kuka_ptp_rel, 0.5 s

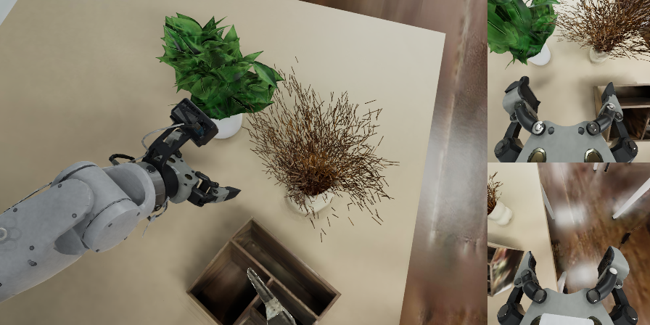R joints -88 -80 93 -125 -76 -3 64, 462 -244 193, 81 13 -58, 14 -99 -3, 121. L joints 81 -56 -79 -114 58 14 -53, 489 267 168, 76 -11 -64, -14 -99 0, 120. Camera 236 7 905, 36 27 -90, 60 -80 0

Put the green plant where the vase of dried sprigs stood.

L: PTP_REL {A1 4.94, A2 0.01, A3 -5.90, A4 7.71, A5 -1.90, A6 -4.94, A7 13.70}
L: GRIP(120.6)
